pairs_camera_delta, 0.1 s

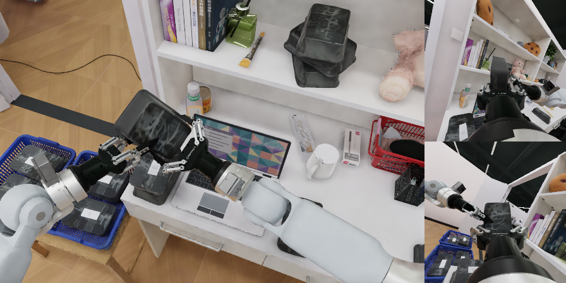R -123 -27 783, -79 -55 27, 57 -82 0, 101. L -146 -14 781, 77 -52 37, 61 43 -67, 49. Camera 1003, 0 -57 -82

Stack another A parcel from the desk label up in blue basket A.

R: position x=+1 y=+1 z=-1 rotation rx=+0.0 ry=+0.0 rz=+0.0 grip=+1 | L: position x=-3 y=-1 z=+3 rotation rx=-0.1 ry=-0.1 rz=-0.1 grip=-43
